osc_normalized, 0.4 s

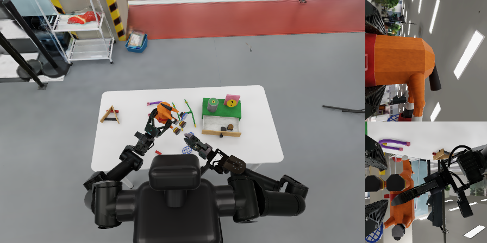R 385 -46 210, 65 76 -1, 3 -1 100, 53. L 524 50 265, 71 -58 40, -63 -78 0, 72. Camera -96 -15 1280, 47 -2 -88, -3 -100 0

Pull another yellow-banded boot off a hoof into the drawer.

[-0.008, 0.004, -0.017, -0.044, -0.044, -0.003, -0.10, 0.000, 0.000, 0.000, 0.000, 0.000, 0.000, 0.35]
